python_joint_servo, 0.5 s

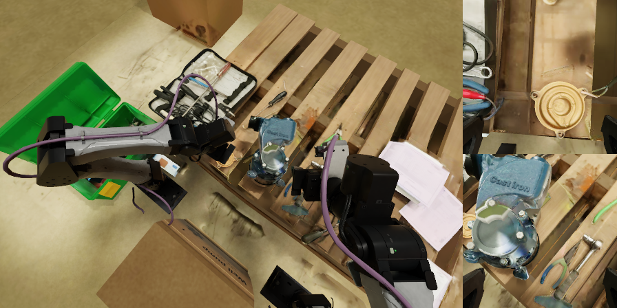R joints 38 77 79 -52 -2 -1, 280 -81 278, 49 43 -76, 64 -77 -2, 90. L joints -35 68 43 -44 -16 -34, 235 201 112, 44 2 -90, 4 -100 0, 90. Camera 56 5 768, 26 20 -95, 61 -79 0
right.servo_j([0.671, 1.350, 1.386, -0.902, -0.036, -0.010])
right.gripper.move(0.090)
left.servo_j([-0.611, 1.191, 0.756, -0.764, -0.271, -0.597])
left.gripper.move(0.090)

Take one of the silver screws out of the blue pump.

right.servo_j([0.770, 1.442, 1.403, -0.766, -0.041, -0.046])
left.servo_j([-0.738, 1.333, 0.662, -0.574, -0.346, -0.768])
